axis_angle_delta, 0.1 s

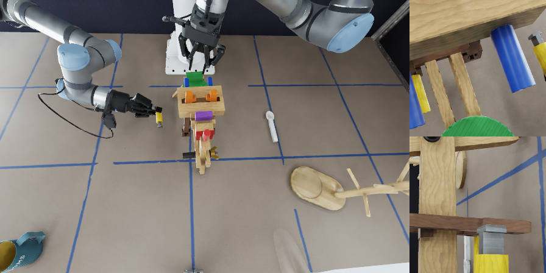R 429 -127 122, 13 95 -29, -2 -29 -96, 22. L 371 27 285, 12 -17 -98, -27 -95 14, 42. Camera 807 5 703, -41 7 -91, 6 100 5

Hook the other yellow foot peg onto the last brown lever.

right position: -2.2 -2.9 -4.5; rotation: -0.96 0.03 -0.27 10.3; gripper: 0.0
left position: 0.0 0.0 0.0; rotation: 0.80 0.57 -0.20 0.1
